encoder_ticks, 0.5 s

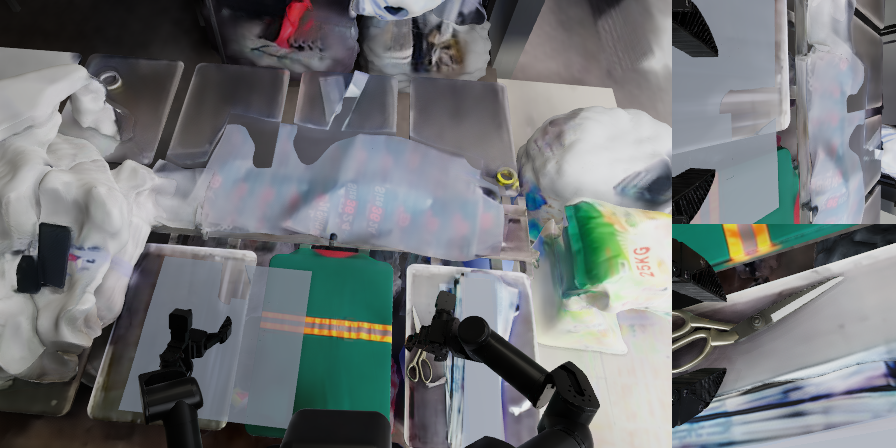R joints -41 -56 68 -92 -136 28 -62, 367 -274 33, 1 1 -100, -38 -93 -1, 69. L joints 8 9 18 -115 -8 47 -37, 470 342 127, 77 -20 -60, -22 -97 3, 105. Camera 39 8 1425, 48 -2 -88, -3 -100 1
1582,1410,2826,999,505,2364,1337,69,2145,2154,2252,738,1960,2586,1623,105

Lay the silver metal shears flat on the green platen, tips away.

1588,1428,2834,1031,522,2361,1357,58,2145,2154,2252,738,1960,2586,1623,105
